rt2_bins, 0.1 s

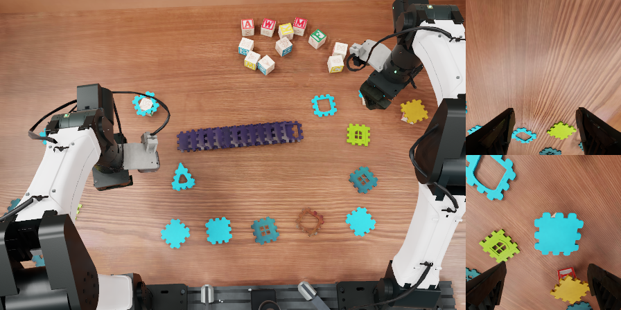R 435 -282 83, 0 0 -100, 71 -71 -1, 81. L 265 294 86, 1 9 -100, -98 -19 -2, 55. Camera 34 33 887, 31 2 -95, -2 -100 -3

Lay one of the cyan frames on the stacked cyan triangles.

0 128 128 128 128 128 128 42 128 138 128 126 128 142 87
